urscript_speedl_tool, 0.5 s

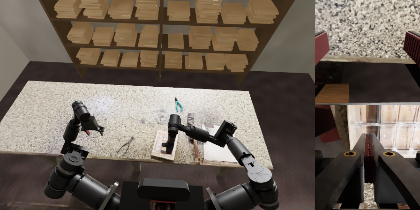R 88 1179 382, 0 100 0, 24 0 97, 0. L -435 1098 484, -2 100 -3, 100 2 -3, 86. Camera 1249, 0 83 56, 100 0 0

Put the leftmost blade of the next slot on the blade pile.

speedl(in_tool([0.000, 0.042, -0.043, 0.00, 0.00, 0.00]), a=5) # right
rq_move(255) # right
speedl(in_tool([0.000, 0.000, 0.000, 0.00, 0.00, 0.00]), a=5) # left
rq_move(0) # left
